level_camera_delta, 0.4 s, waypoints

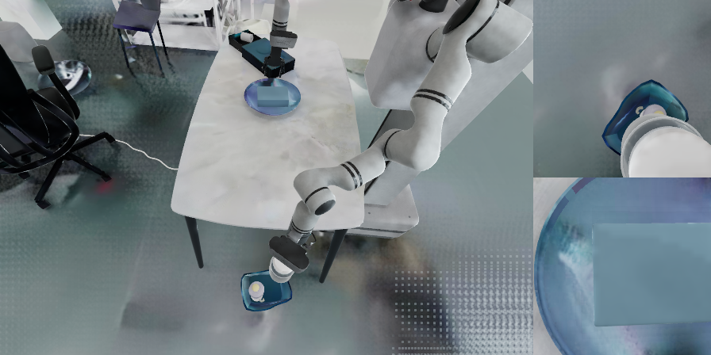R 43 617 969, -8 100 -1, -100 -8 -1, 63. L 86 733 200, -8 99 -11, -81 0 59, 62. Camera 700, 2 83 55, 100 -2 0

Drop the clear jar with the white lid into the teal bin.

R500500500500500500501 L500500500500500500503
